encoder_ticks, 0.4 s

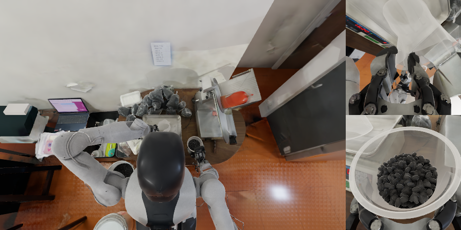R joints -146 -69 103 -139 -69 -10 3, 282 -227 147, 91 32 -28, 32 -95 -6, 111. L joints -58 -55 44 -125 -149 28 21, 354 56 275, 26 -35 -90, 72 -55 42, 16. Camera 20 -43 1250, 43 -2 -90, -1 -100 2
384,1264,3214,463,1259,1930,2077,111,1386,1420,2546,624,352,2369,2284,16

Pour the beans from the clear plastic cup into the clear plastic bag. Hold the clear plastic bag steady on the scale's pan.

491,1312,3206,448,1274,1935,2184,70,1386,1420,2546,624,352,2369,2284,0
